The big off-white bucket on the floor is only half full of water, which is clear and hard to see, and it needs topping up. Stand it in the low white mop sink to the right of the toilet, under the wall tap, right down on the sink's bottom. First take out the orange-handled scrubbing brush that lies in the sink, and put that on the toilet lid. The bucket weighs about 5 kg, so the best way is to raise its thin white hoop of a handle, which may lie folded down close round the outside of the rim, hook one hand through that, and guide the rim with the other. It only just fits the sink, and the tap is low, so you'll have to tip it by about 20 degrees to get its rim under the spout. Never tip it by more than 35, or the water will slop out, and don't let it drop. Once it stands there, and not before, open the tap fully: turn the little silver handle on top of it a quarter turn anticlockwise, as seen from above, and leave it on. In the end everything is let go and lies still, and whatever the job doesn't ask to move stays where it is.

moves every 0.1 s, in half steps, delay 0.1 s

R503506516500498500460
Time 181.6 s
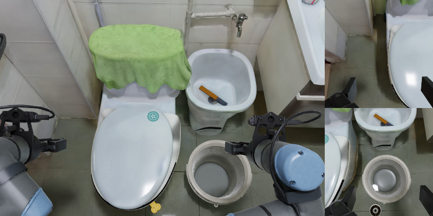C562 R559680317502589546600501494087 L411677322499588548600503497087

R508514535498494500460
R517532577496486500460
R523542608494482498467
R528552632494478498484
R527552636492476497491
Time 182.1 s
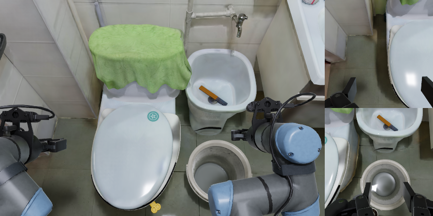C562 R563687335499590543600499504038 L411677322499588548600503497087

R529554638492476499500
R529554638492476497500
R529556638494476498500
R529556638494476498500
R529558638492476499500
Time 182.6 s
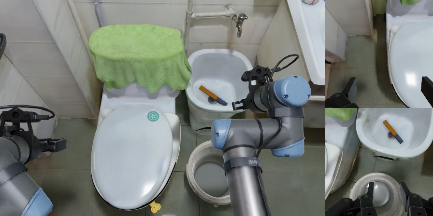C562 R570700367492592537597499524038 L411677322499588548600503497087

R529562636492476499500
R528570632490474497500
R528576628490474497500
R524586622490474497500
R524594618490474497500
